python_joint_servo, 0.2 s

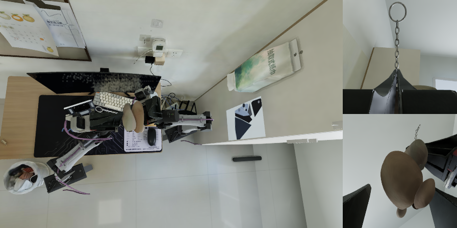R joints 67 77 74 61 2 105, 101 -83 646, 23 48 85, 7 86 -51, 81. L joints -69 110 120 66 1 -37, 127 -15 704, 6 -25 97, -95 27 13, 1. Camera -3 -4 1347, 10 -27 -96, -37 -90 21
right.servo_j([1.171, 1.344, 1.295, 1.060, 0.030, 1.839])
right.gripper.move(0.081)
left.servo_j([-1.212, 1.926, 2.095, 1.149, 0.026, -0.648])
left.gripper.move(0.001)

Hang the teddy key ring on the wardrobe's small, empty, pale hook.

right.servo_j([1.169, 1.365, 1.334, 1.030, 0.028, 1.843])
right.gripper.move(0.080)
left.gripper.move(0.000)
